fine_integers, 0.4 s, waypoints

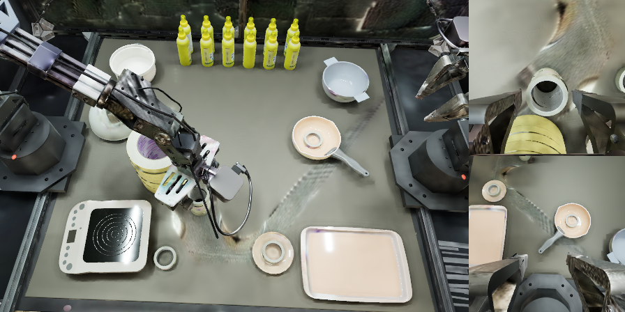R -3 -323 267, -2 51 -86, 100 4 0, 43. L -106 76 76, -12 -16 -98, -87 49 2, 54. Camera -368 2 730, 48 0 -88, 4 -100 2
-299,-32340,26741,-18811,-19543,-5118,4270,-10592,7641,7584,15001,-25449,1221,5412

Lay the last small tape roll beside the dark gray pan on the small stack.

-312,-32359,26727,-18822,-19542,-5108,4366,-11786,8424,11695,15434,-24978,1465,5538
